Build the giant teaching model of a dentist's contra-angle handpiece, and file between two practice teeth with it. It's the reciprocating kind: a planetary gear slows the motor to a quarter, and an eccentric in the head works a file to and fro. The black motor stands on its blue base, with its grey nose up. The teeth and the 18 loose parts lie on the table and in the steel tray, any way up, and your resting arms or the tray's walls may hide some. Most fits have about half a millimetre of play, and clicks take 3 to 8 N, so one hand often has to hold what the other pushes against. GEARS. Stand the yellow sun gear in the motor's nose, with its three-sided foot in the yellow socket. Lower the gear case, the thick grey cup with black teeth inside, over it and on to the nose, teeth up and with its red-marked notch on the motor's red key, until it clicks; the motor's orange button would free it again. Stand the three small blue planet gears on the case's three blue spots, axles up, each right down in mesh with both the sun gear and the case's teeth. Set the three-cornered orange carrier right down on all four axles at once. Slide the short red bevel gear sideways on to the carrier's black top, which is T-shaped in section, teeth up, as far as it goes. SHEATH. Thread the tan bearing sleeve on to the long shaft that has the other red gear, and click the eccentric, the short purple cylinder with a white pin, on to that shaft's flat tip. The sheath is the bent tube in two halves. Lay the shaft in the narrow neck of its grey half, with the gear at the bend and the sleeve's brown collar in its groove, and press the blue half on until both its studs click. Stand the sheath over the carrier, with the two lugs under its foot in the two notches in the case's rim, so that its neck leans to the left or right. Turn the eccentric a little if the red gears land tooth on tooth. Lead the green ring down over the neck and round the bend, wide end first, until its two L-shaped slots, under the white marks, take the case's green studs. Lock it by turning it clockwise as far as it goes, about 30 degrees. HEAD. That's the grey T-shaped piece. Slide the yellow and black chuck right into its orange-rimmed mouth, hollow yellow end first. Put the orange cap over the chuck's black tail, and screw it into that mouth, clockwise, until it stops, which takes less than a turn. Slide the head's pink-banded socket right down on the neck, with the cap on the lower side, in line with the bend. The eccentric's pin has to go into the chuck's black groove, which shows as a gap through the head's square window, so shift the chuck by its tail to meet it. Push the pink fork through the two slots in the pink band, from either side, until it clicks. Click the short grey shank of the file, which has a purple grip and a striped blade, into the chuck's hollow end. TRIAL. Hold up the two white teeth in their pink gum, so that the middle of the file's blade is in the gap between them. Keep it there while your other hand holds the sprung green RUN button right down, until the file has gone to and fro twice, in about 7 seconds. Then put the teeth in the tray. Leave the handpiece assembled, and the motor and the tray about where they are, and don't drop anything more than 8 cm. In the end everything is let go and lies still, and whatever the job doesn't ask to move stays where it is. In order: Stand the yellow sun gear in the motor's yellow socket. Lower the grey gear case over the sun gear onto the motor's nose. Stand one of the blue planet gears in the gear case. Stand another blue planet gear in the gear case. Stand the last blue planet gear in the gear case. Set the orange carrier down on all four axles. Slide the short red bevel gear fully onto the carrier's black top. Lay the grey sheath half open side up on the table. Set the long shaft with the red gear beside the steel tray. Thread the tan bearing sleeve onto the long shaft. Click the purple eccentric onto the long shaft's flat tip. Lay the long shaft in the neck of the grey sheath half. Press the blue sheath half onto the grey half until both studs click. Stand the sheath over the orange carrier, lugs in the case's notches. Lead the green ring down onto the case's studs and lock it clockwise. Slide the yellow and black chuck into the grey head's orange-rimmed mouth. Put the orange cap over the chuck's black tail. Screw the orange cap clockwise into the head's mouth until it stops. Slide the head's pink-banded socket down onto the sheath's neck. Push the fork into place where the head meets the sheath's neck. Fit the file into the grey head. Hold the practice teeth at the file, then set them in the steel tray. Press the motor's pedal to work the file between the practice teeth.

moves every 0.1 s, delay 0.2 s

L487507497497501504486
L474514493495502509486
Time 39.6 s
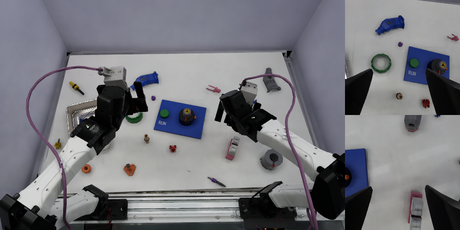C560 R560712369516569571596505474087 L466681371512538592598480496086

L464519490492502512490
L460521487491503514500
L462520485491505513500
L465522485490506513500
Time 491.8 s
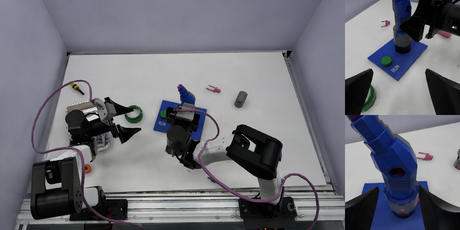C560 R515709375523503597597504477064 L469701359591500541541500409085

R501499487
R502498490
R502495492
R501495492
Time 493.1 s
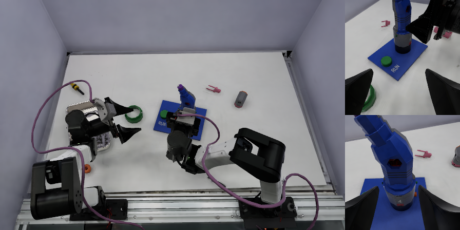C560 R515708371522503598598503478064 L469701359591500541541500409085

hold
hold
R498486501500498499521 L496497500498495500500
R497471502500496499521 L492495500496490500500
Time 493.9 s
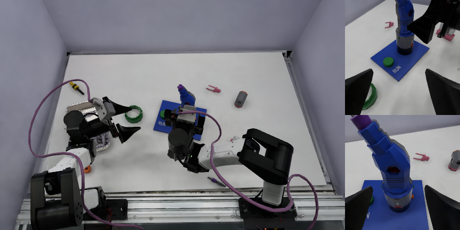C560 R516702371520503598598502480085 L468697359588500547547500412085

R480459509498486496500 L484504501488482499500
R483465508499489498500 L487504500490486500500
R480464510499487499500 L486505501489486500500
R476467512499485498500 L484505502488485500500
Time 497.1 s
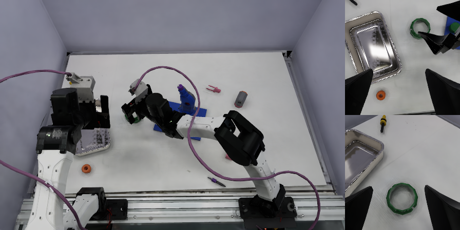C560 R458715385425524562564500577085 L437685354505563577600497496085

R498510509504498504500 L497489503502497500500
R498509509504498504500 L498489503502497500500
R498508509504498504500 L499489503503498500500
R499506509503498503500 L497488503502497501500
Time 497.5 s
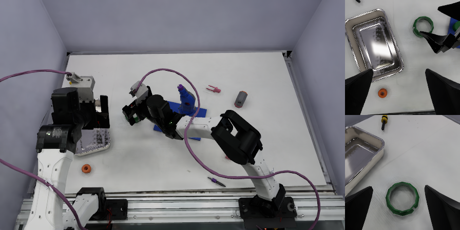C560 R457718385424523561563500578085 L436685354503565576600498498085

R499503509503499503500 L495487503501496502500
R500501509504499503500 L496489503501496502500
R500501509504499503500 L497493502500497501500
R500501509504499503500 L498496501
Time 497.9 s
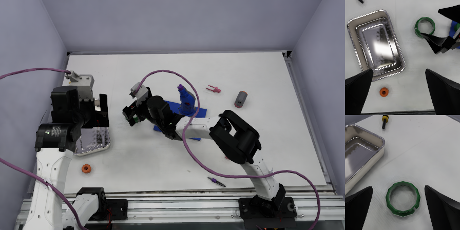C560 R457720385423523560562501579085 L435683354500565576600500499085

R500502508503499502500 L499495501
R500500506 L499494502
R498497502 L499494502
R498495500 L500494502
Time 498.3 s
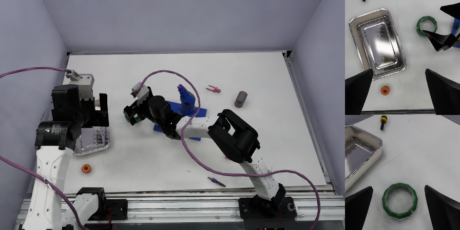C560 R457721387423521560562500579085 L435683354499566575600501500085

R498495499 L500497502
R499498500 L500498502
hold
hold
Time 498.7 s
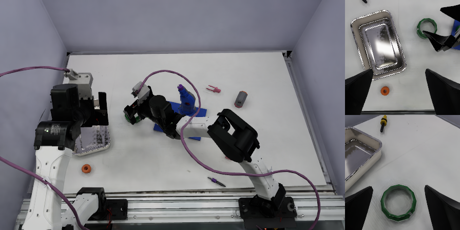C560 R457720388422519560561500579085 L434682354498565576600501502085

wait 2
R500503500500497500500
R500507500500493500500
R499510499500489500500
R500514500500486500500
R500515499500486500500
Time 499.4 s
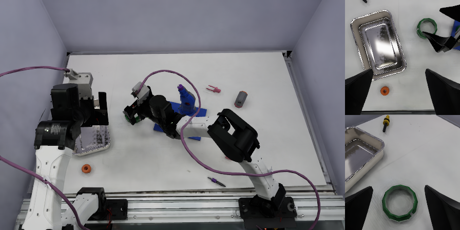C560 R457721387420518557558500581085 L434682354498565576600501502085

R498514497500486500500
R496510494500487500500
R495507494501488500500
R495509495501491501500
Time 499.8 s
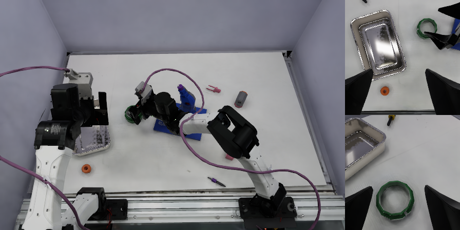C560 R458726389415520548549500587085 L434682354498565576600501502085

R495511496501493501500
R495510498501495501500
R496508499501497501500
R496505500502498502500
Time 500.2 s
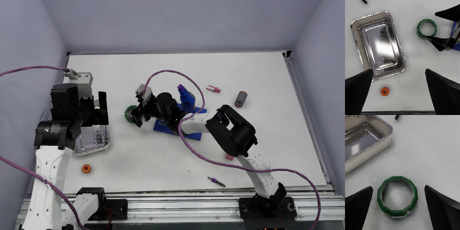C560 R458730387411521541542501591085 L434682354498565576600501502085

R497502502502499503500
R497503502502499502500
R498504502
R498505502
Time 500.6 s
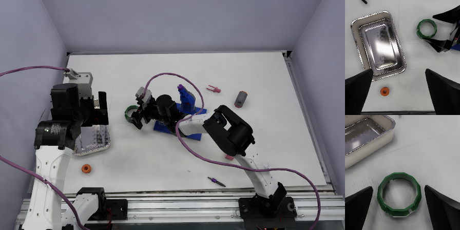C560 R457733387410521539540500591085 L434682354498565576600501502085

R498503502
R498500502
R498498502
R498496502
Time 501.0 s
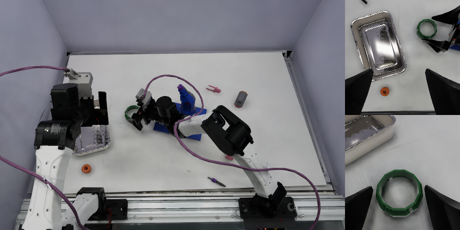C560 R457736387410521539540500592085 L434682354498565576600501502085

R498496502
R498496502
R499497502
R499497502
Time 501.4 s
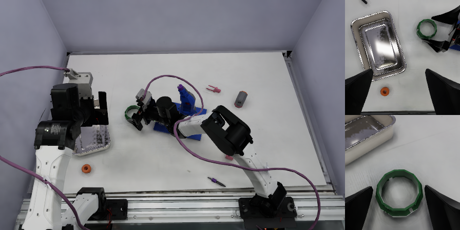C560 R457736387410520539540500592085 L434682354498565576600501502085

R499498501
hold
hold
hold
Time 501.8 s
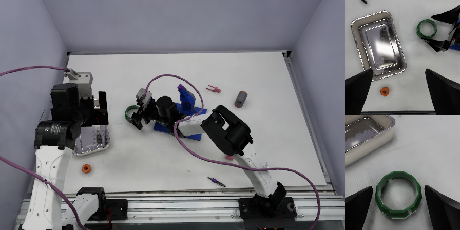C560 R457735387410519539540500592085 L434682354498565576600501502085

hold
R500501500500500500460
R500501500500500500460
R500500500500500500460
R500500500500500500460
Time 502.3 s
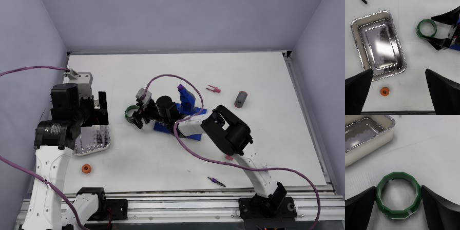C560 R457735387410519539540500592069 L434682354498565576600501502085

R500501500500500500460
R501500500500500500460
hold
hold
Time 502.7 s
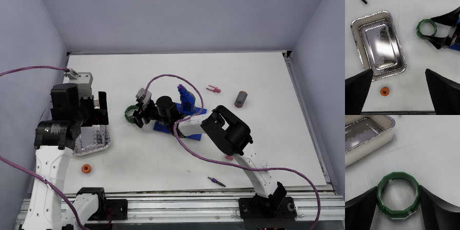C560 R457735387410519539540500592065 L434682354498565576600501502085

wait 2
R499491498500502500490 L511494496507505500500
R498481497500504500490 L522489493514510499500
R499467498499509500490 L534489488518516498500
R500452499499515500490 L539496486518518498500
R500453498499514501490 L528504493511513499500
R499441497500515502490 L527508496509513499500
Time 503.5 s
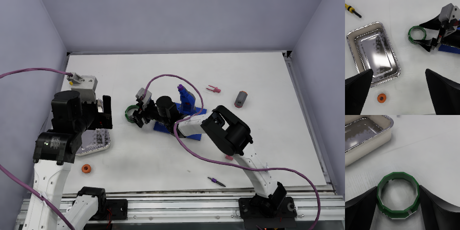C560 R457734388411520542543499590065 L441677351508553585600500491085

R500439498500516503490 L526510498508512498500
R503447500499516502490 L526512496508512499500
R503440500499516503490 L528510494509513498500
R502434500499515503490 L527507494510513497500
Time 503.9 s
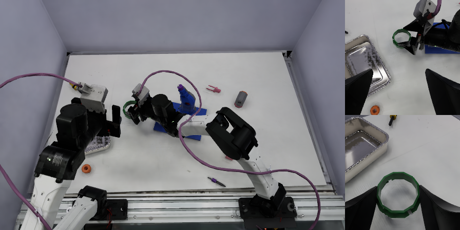C560 R456724387417520552553498585065 L451677349522543588597500476085

R503430500499515503490 L528508495510513497500
R505426498499512503490 L529512495509513497500
R509427496499510502490 L531512495510513496500
R512431495499507501490 L530511494510513495500
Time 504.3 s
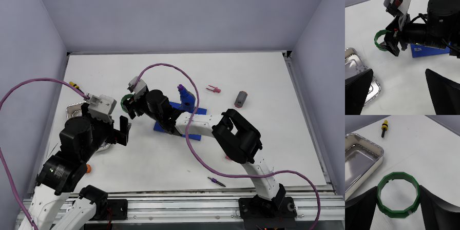C560 R456711388423520561562498578065 L460677345536531588593500462085

R518435495498505500490 L528510495510512495500
R524439493498504500490 L526510496510510495500
R529441493498503499490 L525511496510510495500
R526451495499503500490 L518509498507507496500
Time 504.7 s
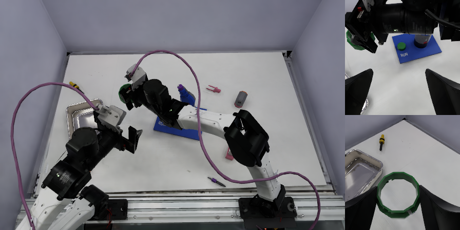C560 R457696389426520565566497575065 L469680343550521584586499449085

R530452496499502500490 L514508500507505496500
R535454496499502499490 L514508500507505496500
R541453495 L517513498507506496500
R533457494 L512512498505504498500
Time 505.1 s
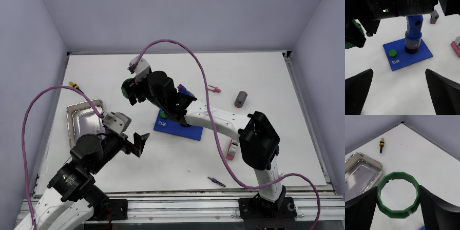C560 R463685387427522565566497575065 L475681341558513581581499442085

R534457491501500499490 L510511499504503498500
R536462490 L508510500505503497500
R542465490499500496490 L509515500505503497500
R534470489 L507516500503502499500
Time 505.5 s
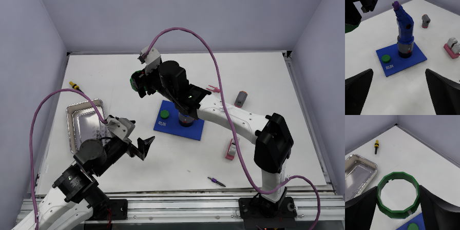C560 R472675388429522566568497574065 L479682340563506577578500437085

R538471490 L507514499503502499500
R540474489499500497490 L505513500503501498500
R546474488499500496490 L504518500503501498500
R538479488499500497490 L502518501
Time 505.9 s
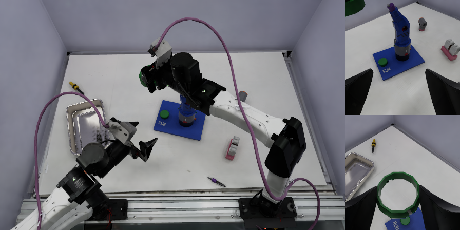C560 R481668388429524567568496573065 L481684340565502576576500435085

R541482487499500497490 L501513501
R539490487498500496490 L501509501
R540496487496500494490 L500509501
R533496487497500495490 L500512501
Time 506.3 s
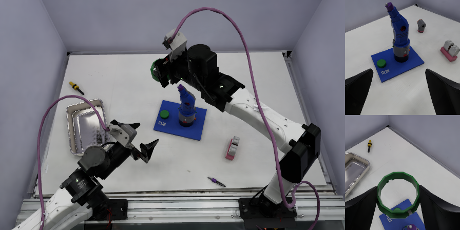C560 R492660388430524568569494573065 L482686340566498575575500434085

R528501488497500496490 L500513500
R523507487498499497490 L500512501
R520513488498499497490 L500507500
R516510490498499497490 L500502500
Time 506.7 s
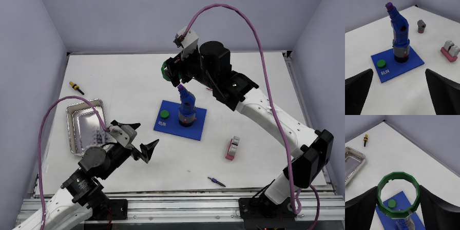C560 R500658387432527568569493572065 L482688340566498575575500434085

R512505492
R509502492
R509504492
R508504493
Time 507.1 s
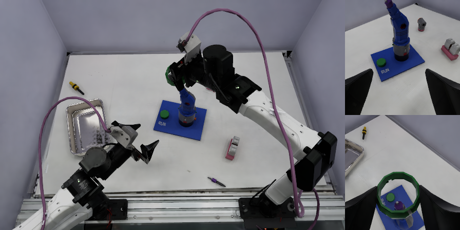C560 R503663386432531566568493573065 L482689340566499575575500434085

R507501494
R507497495503500503490
R507493495503500503490
R506489495503500503490
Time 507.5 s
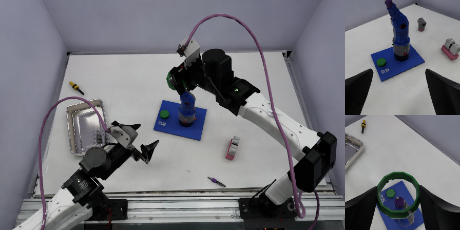C560 R504668385432533565567493573065 L482689340566499575575500434085

R506487495503500503490
R505487494503500503490
R506488494503500502490
R505489495502501502490
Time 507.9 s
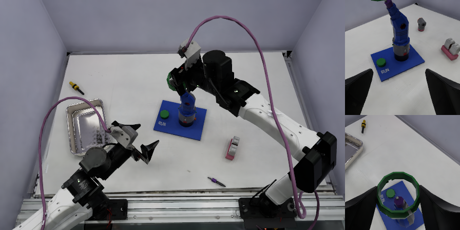C560 R504669385432533565567493574065 L482689340566499575575500434085

R503493498
hold
R500506501
R500507501
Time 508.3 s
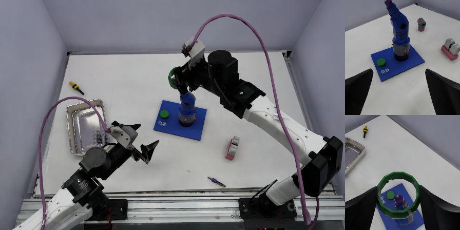C560 R505664383431529566567493573065 L482689340566499575575500434085

R500506501
R500505501
R500504501
R499504501
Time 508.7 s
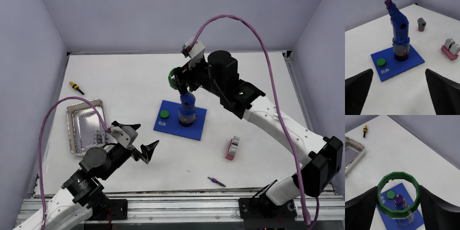C560 R505665383431529566567493573065 L482689340566499575575500434085

R499504501
R499503501
R500504501
R500504501
R500503501
R499503501
R499503501
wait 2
R501498499
hold
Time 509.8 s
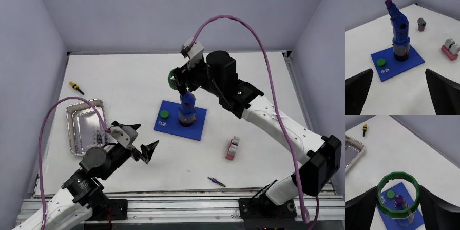C560 R505666384431530566567493574065 L482689340566499575575500434085

R502510499500500499490
R503522499500499498490
R504533499
R505534499500499498490
R507524500503499499490
R508515500505499499490
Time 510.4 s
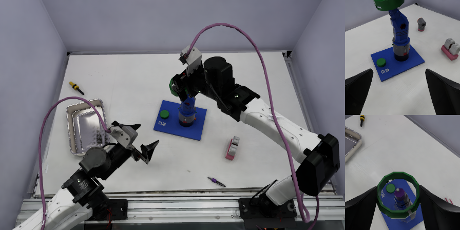C560 R506677383433537565567494574065 L482689340566499575575500434085

R509512500506499500490
R510509499506499500490
R510505499507498502490
R508504498507498502490
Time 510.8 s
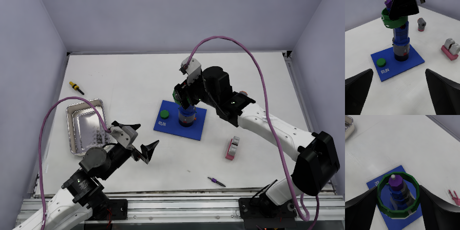C560 R509688383436542564568493573065 L482689340566499575575500434085

R505500498507497502490
R502500497506497502490
R501498498506497502490
R501498498506497503490
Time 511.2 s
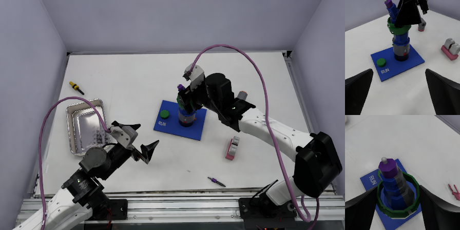C560 R513695383437543565569491572065 L482689340566499575575500434085

R502499498506496503490
R501499497506496504490
R501498498507496507490
R500495498508496510490
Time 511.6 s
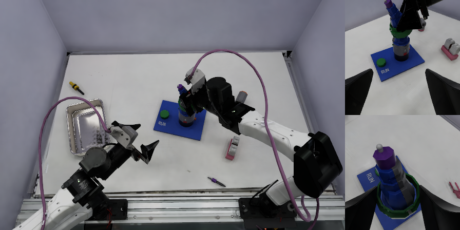C560 R514700382438543565569491572065 L482689340566499575575500434085

R500495498508497513490
R500496499508498515490
R500494499508498516490
R500493499507498515490
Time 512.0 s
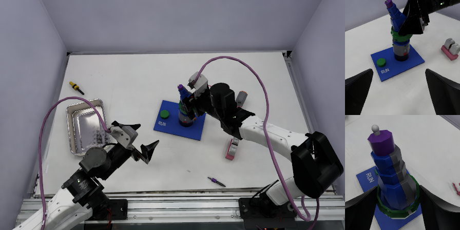C560 R515703382434537566568492573065 L482689340566499575575500434085

R499493500507498514490
R499495500506498512490
R498497500505498509490
R498500501504498507490
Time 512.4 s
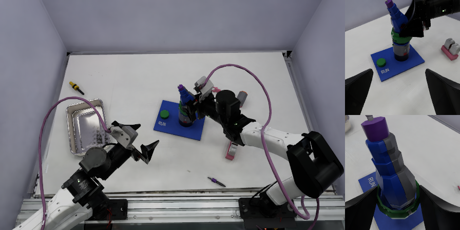C560 R516705381431526567569497572065 L482689340566499575575500434085

R498501500503499505490
R498501500503498504490
R498499499502498503490
R497497499502498503490
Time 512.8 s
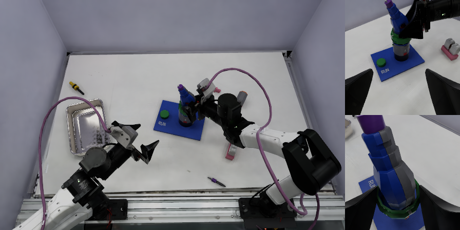C560 R516706382430522567569500572065 L482689340566499575575500434085

R498497498502498502490
R498497498502498502490
R498498498502498502490
R498498498502498502490
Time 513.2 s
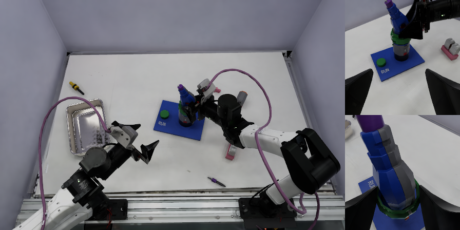C560 R516707382429521568569500572065 L482689340566499575575500434085

R498498498
R498498499
hold
hold
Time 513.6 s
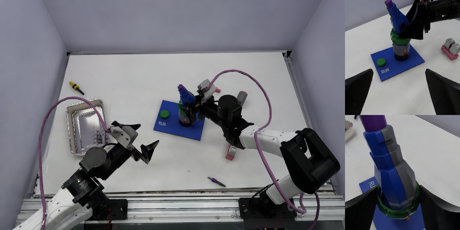C560 R515706382428519567568500573065 L482689340566499575575500434085

hold
hold
hold
hold
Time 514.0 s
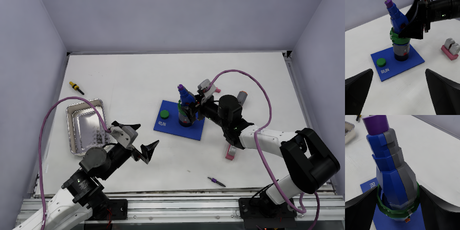C560 R515706382428518567568500574065 L482689340566499575575500434085

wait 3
R501503500
R501505500
R501506500
R500504500
R499502500
R499500501
R499500501
